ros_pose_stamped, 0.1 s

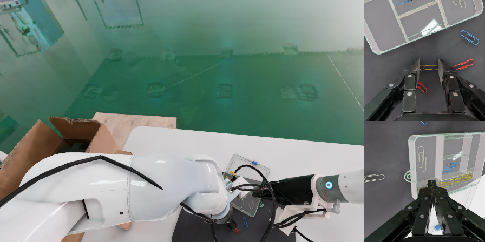R 486 -93 36, 15 48 -86, 26 82 51, 0. L 397 6 17, 15 -12 -98, -62 -79 0, 28. Camera 225 20 713, 60 25 -76, 26 -96 -12
right_pose: {position: {x: 0.4857, y: -0.0927, z: 0.0360}, orientation: {x: 0.144, y: 0.954, z: 0.259, w: 0.038}}
right_gripper: {position: 0.0000}
left_pose: {position: {x: 0.3973, y: 0.0056, z: 0.0174}, orientation: {x: 0.941, y: -0.324, z: 0.091, w: 0.032}}
left_gripper: {position: 0.0284}

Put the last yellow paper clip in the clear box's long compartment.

right_pose: {position: {x: 0.4835, y: -0.0951, z: 0.0340}, orientation: {x: 0.144, y: 0.955, z: 0.256, w: 0.036}}
left_pose: {position: {x: 0.3968, y: 0.0078, z: 0.0157}, orientation: {x: 0.941, y: -0.324, z: 0.090, w: 0.032}}
left_gripper: {position: 0.0000}
